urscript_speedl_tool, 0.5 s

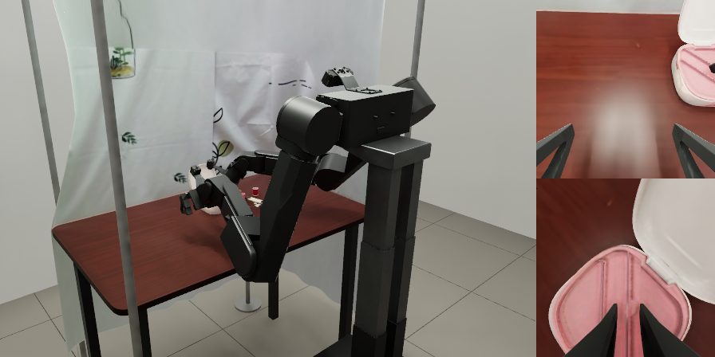R -185 656 1607, -58 81 4, 7 1 100, 21. L -236 614 1417, -49 64 58, 77 0 64, 96. Camera 699, 0 34 94, 100 0 0

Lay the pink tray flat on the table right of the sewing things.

speedl(in_tool([0.000, 0.001, 0.001, 0.00, 0.00, 0.00]), a=5) # right
rq_move(255) # right
speedl(in_tool([0.000, 0.000, 0.000, 0.00, 0.00, 0.00]), a=5) # left
rq_move(0) # left
